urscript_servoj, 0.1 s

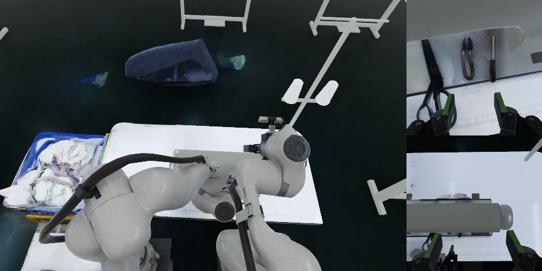R joints -3 -63 -7 -160 -2 127 -5, 353 -283 399, 49 1 -87, 0 -100 -1, 90. L joints -70 1 13 -151 71 158 -112, 266 -157 106, 48 -8 -87, -17 -99 0, 60. Camera -98 -36 1197, 54 -2 -84, 0 -100 2
servoj([-0.0534, -1.0932, -0.1187, -2.8008, -0.0344, 2.2153, -0.0931]) # right
rq_move(1) # right
servoj([-1.2262, 0.0227, 0.2201, -2.6328, 1.2339, 2.7523, -1.9462]) # left
rq_move(86) # left

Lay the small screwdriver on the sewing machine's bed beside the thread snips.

servoj([-1.2276, 0.0182, 0.2187, -2.6342, 1.2314, 2.7497, -1.9452]) # left
rq_move(87) # left
